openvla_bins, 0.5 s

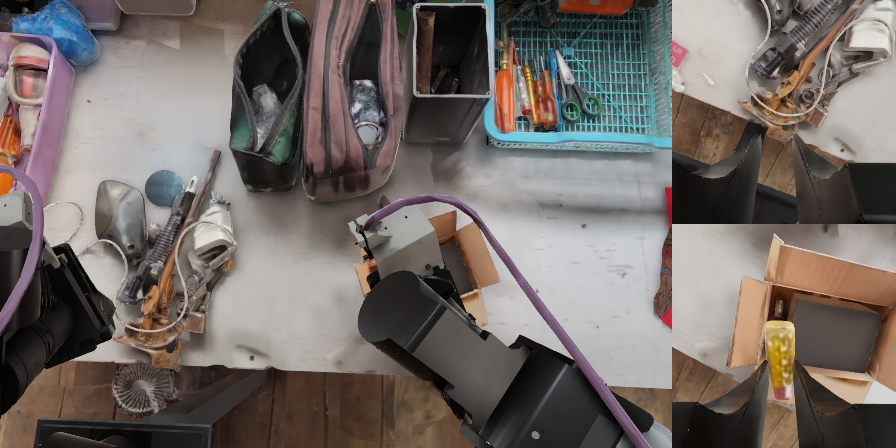R 78 83 526, -24 -35 91, 88 -48 5, 18. L -266 92 503, -17 -25 95, 93 -36 7, 23. Camera 692, -2 -19 -98

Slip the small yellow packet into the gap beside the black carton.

127 129 129 130 128 130 9 129 128 128 128 127 128 66
